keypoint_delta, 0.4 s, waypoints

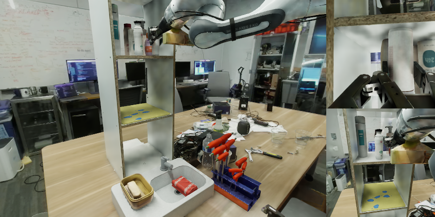R -36 -77 829, -45 43 78, -87 -3 -49, 36. Camera 596, 0 28 96, 100 0 0

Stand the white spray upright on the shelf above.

R493515508473495487527498516
